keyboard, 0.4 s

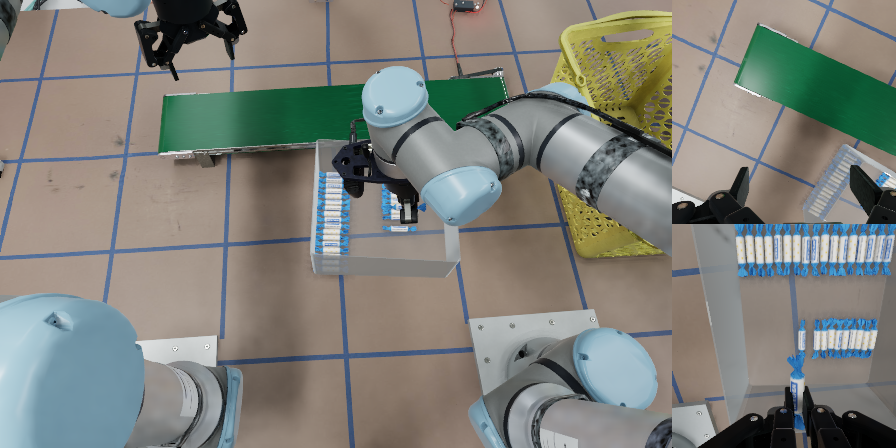R 127 729 344, 21 98 0, 4 -1 100, 12. L -210 554 503, -5 100 -2, 88 5 48, 89. Camera 897, -1 92 39, 100 1 0

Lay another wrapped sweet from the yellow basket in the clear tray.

R> a3 f76 w4 x11
